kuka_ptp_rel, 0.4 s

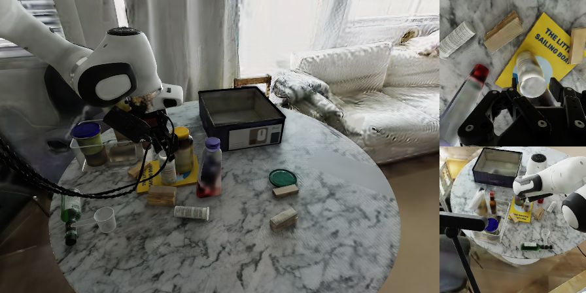R joints 22 23 -25 -117 18 148 -9, 635 -31 112, 14 -1 -99, 11 99 0, 56. Camera 224 -512 566, 67 47 -57, 58 -82 1

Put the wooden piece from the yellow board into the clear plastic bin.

PTP_REL {A1 3.42, A2 -5.36, A3 -1.98, A4 -3.24, A5 -3.35, A6 0.39, A7 2.57}
GRIP(55.5)
